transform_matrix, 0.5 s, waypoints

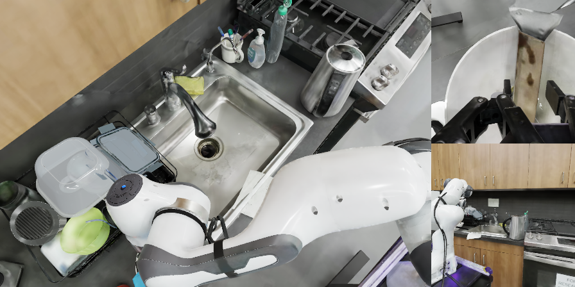R 460 489 198, -36 9 -93, 25 97 0, 45. Camera 371 430 977, 34 -29 -89, -64 -77 1
matrix: -0.901 0.249 -0.356 0.460 0.232 0.968 0.092 0.489 0.367 0.000 -0.930 0.198; gripper: 0.045

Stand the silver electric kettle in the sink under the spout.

matrix: -0.899 0.249 -0.361 0.459 0.234 0.968 0.085 0.487 0.370 -0.008 -0.929 0.200; gripper: 0.052
